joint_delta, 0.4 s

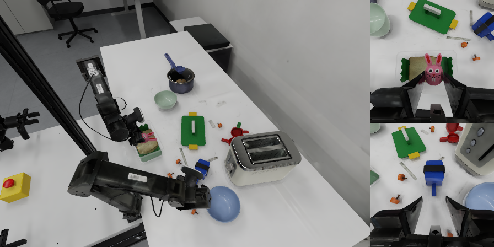R joints -25 72 44 -43 -36 -63, 267 -318 49, 47 43 -77, 68 -73 0, 54. L joints -84 108 99 -79 -28 -85, 125 -48 114, 45 3 -89, 4 -100 -1, 44. Camera 123 -568 798, 24 58 -78, 92 -39 0

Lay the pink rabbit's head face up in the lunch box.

R500500500500499500501 L494497416581486483456
